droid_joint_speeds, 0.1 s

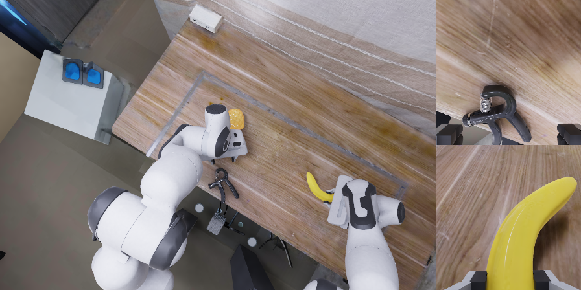R joints 9 34 -16 -115 47 124 -97, 548 -253 53, -14 49 -86, 98 20 -4, 31. L joints 6 22 -5 -127 -22 121 23, 455 201 94, -41 -35 -84, 63 -78 2, 72. Camera 356 156 1181, 13 9 -99, 51 -86 -1

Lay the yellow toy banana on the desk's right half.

[-0.02, 0.07, 0.02, 0.03, 0.01, 0.02, -0.03, 1.00, -0.01, 0.01, 0.00, 0.01, 0.03, -0.02, -0.02, 0.00]
